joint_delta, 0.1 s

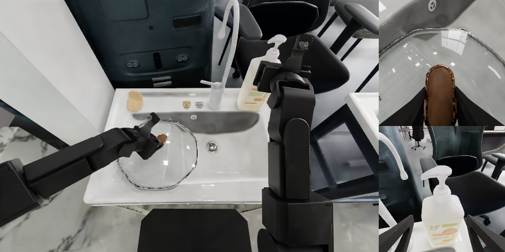R joints -8 -3 2 -112 9 -10 45, 600 -212 249, 95 -17 -26, -18 -98 -1, 71. L joints 21 -43 -60 97 46 3 -37, 476 143 14, 38 -46 -81, -69 -72 8, 36. Torso joints 35. Base. Camera 217 26 568, 51 0 -86, 0 -100 0

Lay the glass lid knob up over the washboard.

R500503501500501500501501 L498503496495499496498464 B500500500
